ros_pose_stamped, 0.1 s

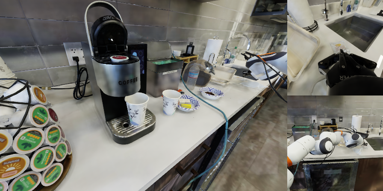R 659 -699 47, 61 -53 -59, -65 -76 0, 0. Camera 333 618 379, 72 -49 -50, -55 -84 3
pose: {position: {x: 0.6591, y: -0.6987, z: 0.0468}, orientation: {x: 0.835, y: -0.311, z: 0.426, w: 0.158}}
gripper: {position: 0.0005}

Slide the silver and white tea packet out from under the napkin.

pose: {position: {x: 0.6587, y: -0.7000, z: 0.0334}, orientation: {x: 0.831, y: -0.307, z: 0.435, w: 0.159}}
gripper: {position: 0.0002}
